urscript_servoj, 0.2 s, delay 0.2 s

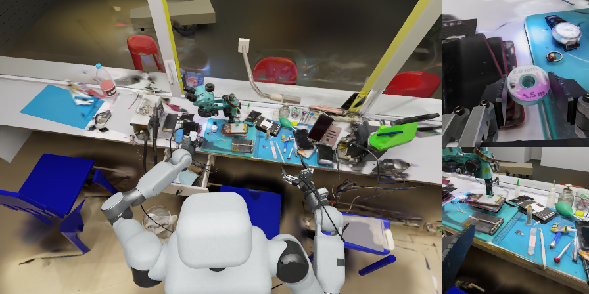R joints -99 63 73 132 40 -30 -26, 425 -344 222, 94 23 -25, 24 -97 2, 100. L joints 11 -55 36 -84 -74 24 -30, 721 108 44, 80 -21 -56, -25 -97 0, 40. Camera -107 -18 1215, 54 0 -84, -3 -100 -2
servoj([-1.7358, 1.0935, 1.2765, 2.3110, 0.6945, -0.5224, -0.4463]) # right
rq_move(0) # right
servoj([0.1944, -0.9591, 0.6200, -1.4600, -1.2877, 0.4143, -0.5187]) # left
rq_move(154) # left

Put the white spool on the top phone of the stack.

servoj([0.1919, -0.9241, 0.6069, -1.4205, -1.2882, 0.3985, -0.4755]) # left
rq_move(184) # left
